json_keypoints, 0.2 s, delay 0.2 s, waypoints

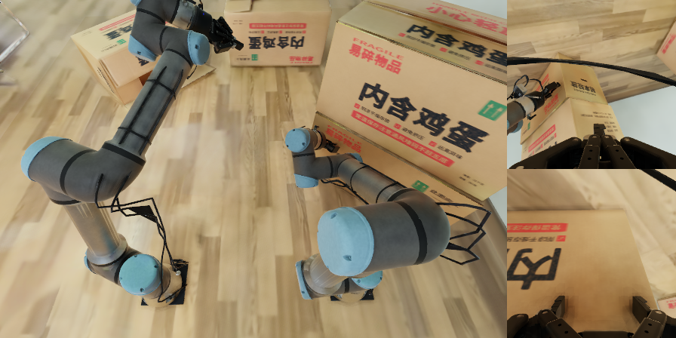R 503 -314 239, 54 -53 -66, 70 72 0, 88. L 619 23 591, 15 -79 -59, 96 -3 28, 0. Camera -182 -19 1060, 56 1 -83, -2 -100 -2
{"right": {"points": [438.3, -250.8, 317.6, 465.3, -352.6, 238.9, 540.5, -275.7, 238.6]}, "left": {"points": [601.0, 117.8, 662.7, 628.5, 22.7, 594.1, 609.3, 23.3, 588.6]}}

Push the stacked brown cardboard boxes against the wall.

{"right": {"points": [490.0, -270.4, 324.0, 514.1, -373.2, 245.7, 591.7, -298.9, 245.8]}, "left": {"points": [601.4, 117.8, 662.5, 628.7, 22.5, 594.1, 609.4, 23.1, 588.6]}}
